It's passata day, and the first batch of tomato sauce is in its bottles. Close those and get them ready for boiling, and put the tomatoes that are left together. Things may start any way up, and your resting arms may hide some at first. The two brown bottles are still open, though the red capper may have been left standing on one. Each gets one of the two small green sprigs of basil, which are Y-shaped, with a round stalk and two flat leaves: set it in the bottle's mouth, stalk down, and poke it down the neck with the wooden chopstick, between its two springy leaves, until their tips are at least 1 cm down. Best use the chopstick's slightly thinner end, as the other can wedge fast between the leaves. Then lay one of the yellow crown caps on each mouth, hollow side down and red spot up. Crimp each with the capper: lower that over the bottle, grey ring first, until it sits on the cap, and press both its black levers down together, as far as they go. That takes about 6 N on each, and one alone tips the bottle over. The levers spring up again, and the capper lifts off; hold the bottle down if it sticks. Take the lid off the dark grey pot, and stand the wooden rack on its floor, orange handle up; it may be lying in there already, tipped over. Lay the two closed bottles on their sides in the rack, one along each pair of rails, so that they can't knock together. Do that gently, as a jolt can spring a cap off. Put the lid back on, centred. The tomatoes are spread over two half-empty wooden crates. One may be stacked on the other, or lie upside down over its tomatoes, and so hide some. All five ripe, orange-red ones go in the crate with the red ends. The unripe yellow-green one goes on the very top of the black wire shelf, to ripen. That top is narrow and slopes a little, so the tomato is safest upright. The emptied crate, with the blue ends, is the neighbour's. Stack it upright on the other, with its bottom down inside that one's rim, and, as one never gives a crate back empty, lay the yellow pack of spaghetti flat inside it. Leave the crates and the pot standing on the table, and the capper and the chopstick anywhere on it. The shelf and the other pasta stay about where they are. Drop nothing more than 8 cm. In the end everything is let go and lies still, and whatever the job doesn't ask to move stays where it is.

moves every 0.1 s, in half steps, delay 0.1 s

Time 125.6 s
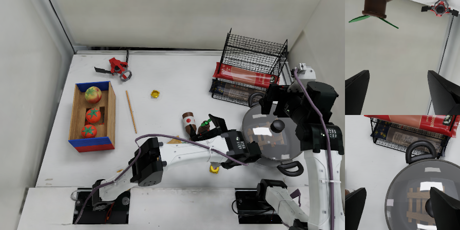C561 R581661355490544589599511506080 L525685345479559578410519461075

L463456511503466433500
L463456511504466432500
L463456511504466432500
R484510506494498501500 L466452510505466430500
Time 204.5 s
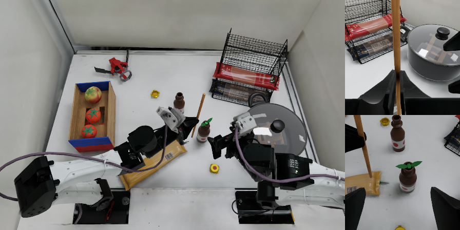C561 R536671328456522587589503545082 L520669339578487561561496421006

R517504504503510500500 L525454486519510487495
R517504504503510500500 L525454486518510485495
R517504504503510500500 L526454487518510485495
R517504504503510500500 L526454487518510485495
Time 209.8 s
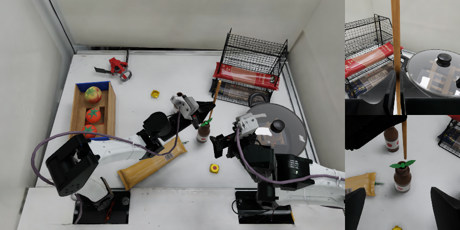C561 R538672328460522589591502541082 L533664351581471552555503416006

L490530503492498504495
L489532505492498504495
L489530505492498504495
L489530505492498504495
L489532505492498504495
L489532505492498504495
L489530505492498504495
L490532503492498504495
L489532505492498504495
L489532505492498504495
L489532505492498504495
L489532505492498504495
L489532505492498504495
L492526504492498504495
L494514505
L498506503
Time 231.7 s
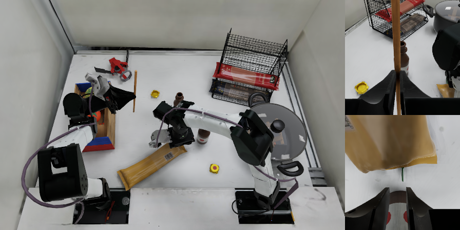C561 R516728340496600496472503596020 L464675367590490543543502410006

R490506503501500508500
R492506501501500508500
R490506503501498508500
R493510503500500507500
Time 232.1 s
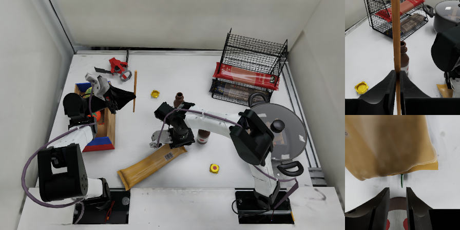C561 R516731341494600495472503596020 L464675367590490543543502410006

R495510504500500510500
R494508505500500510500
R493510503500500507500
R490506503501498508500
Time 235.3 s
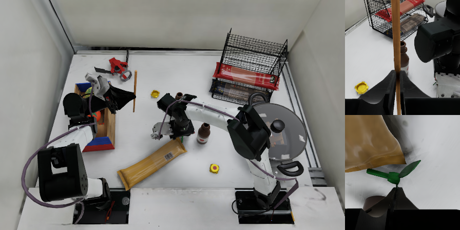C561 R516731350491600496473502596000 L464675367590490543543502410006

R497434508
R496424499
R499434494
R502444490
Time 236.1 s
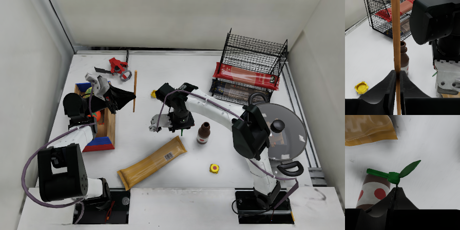C561 R515720352492600495473503596000 L464675367590490543543502410006

R496480499
R493482500
R493482500
R493482500
R494482501
R494482501
R494482501
R493482500
R493482500
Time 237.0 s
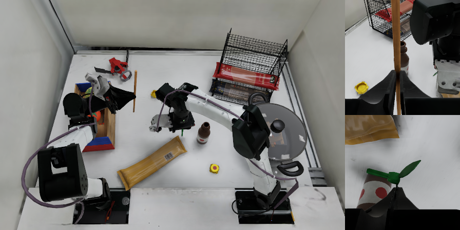C561 R516719352493600495473503596000 L464675367590490543543502410006

R494484501
R497486500
R497488500
R497488500
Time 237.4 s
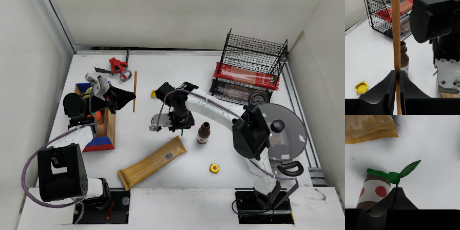C561 R515719352493600495473503596000 L464675367590490543543502410006

R498490499
R497490500
R497490500
R497490500
R497490500
R497492500
R497492500
R497492500
R495486497500494503500
R493480493502488504500
R487464484507474505500
R481450475510462507500
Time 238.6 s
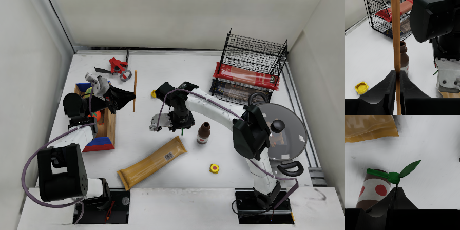C561 R515718352493600494471503596000 L464675367590490543543502410006

R477436467511452508500
R478426462513446509500
R485432462514446508500
R489440463514446505500
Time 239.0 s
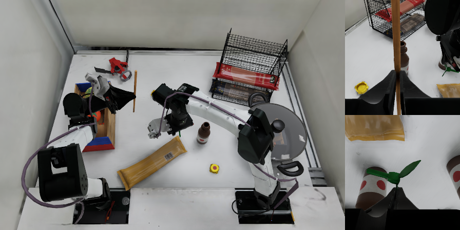C561 R512711348489599497452497587000 L464675367590490543543502410006

R507470456513452502500
R522498447510456500500
R538530446510464500500
R537544455511472505500
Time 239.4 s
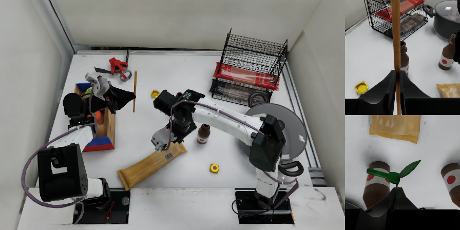C561 R515707340490599497433496574000 L464675367590490543543502410006

R529550462511478508500
R522548469513482509500
R513540475514484512500
R509534480514486512500
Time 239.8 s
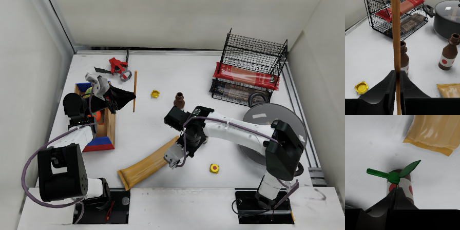C561 R524716332491600496426496567000 L464675367590490543543502410006

R506526485512488511500
R501520491510490510500
R496516495510492507500
R499514494508492506500
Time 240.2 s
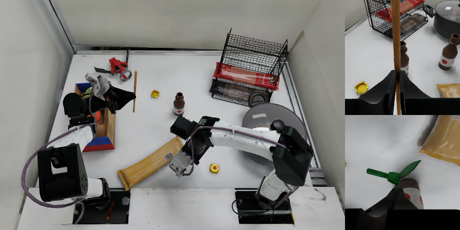C561 R527721328489599498423493564000 L464675367590490543543502410006

R500512493508492506500
R504512491508494506500
R505510493507494505500
R505512493507494505500
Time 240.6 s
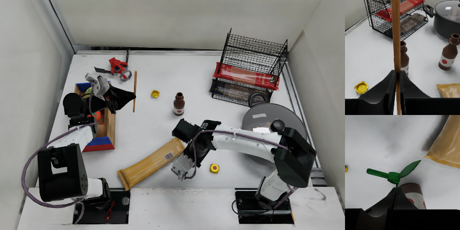C561 R528723327488599499422492562000 L464675367590490543543502410006

R505512493507494505500
R502510494507494505500
R500504497507496505500
R494500501507496505500
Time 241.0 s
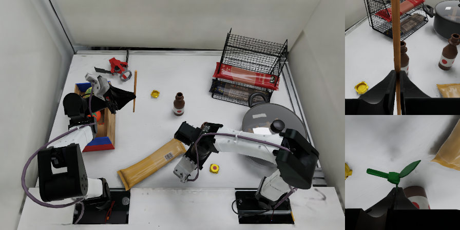C561 R529724326488599499421491561000 L464675367590490543543502410006

R497500500506498502500
R498502499506498502500
R498502499506498502500
hold
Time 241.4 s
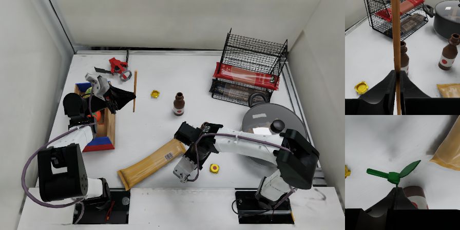C561 R529724326487599500421490561000 L464675367590490543543502410006

hold
hold
hold
R499504502
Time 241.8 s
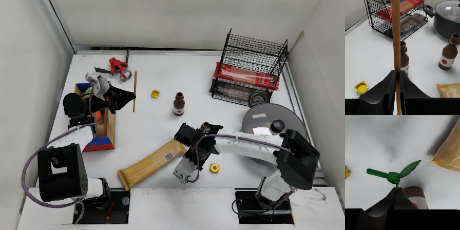C561 R529725326487599501421489560000 L464675367590490543543502410006

R499510504
R500516503
R500520503
R500520503
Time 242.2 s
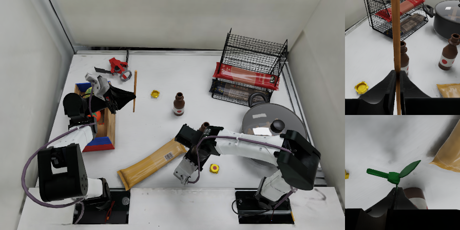C561 R529726326486599502421488560000 L464675367590490543543502410006

R500522503
R500524503
R503528502
R502530504
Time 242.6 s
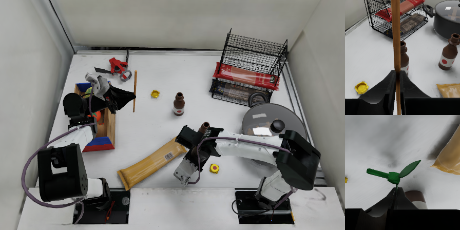C561 R529727326485599503421486560000 L464675367590490543543502410006

R503532502
R503532502
R503534502
R505534503
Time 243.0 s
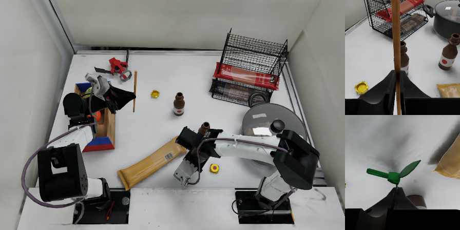C561 R528730326484599503421486559000 L464675367590490543543502410006

R505532503
R505532503
R503532502
R503530502
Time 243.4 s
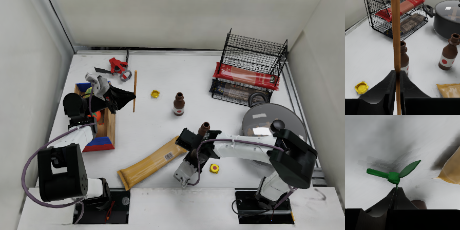C561 R528733326484599503421486559000 L464675367590490543543502410006

R505530503
R506528502
R506526502
R506522502
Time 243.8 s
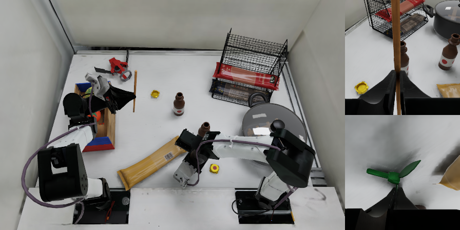C561 R528734326484599503421485559000 L464675367590490543543502410006

R500500500500500500500
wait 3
R500500500500500500524
R500502500500500500524
R500500500500500500520
hold
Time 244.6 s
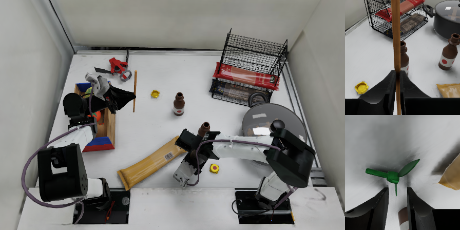C561 R528734326484599504421485559023 L464675367590490543543502410006

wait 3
R503492500
R503482500
R503472500
R501464498
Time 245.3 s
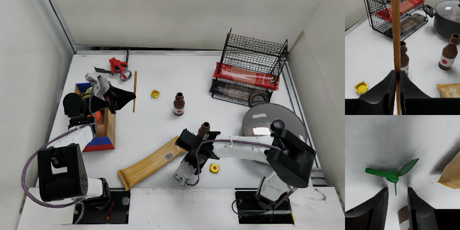C561 R528734326483599504421484559023 L464675367590490543543502410006

R500468500
R496476502
R496484502
R495488504
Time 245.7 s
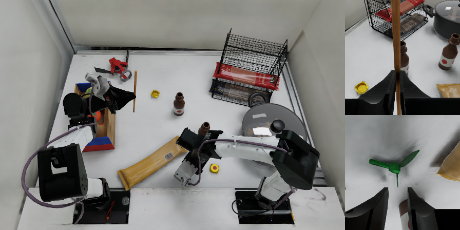C561 R529731326484599504421485559023 L464675367590490543543502410006

R493488503
R492486504
R492486504
R492486504
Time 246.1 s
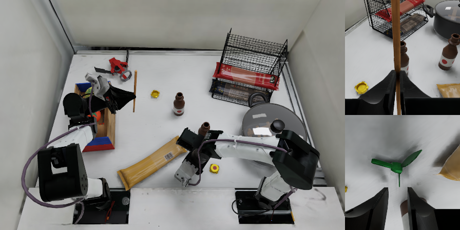C561 R529731326484599503421486559023 L464675367590490543543502410006

R491486506
R491486506
R492490504
R496492502
R496494502
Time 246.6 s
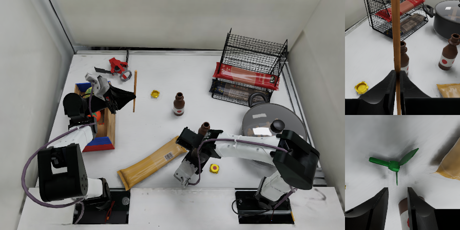C561 R529730326484599503421485559023 L464675367590490543543502410006

R496494502
R496494502
R496494502
R496494502
R496494502
R496496502
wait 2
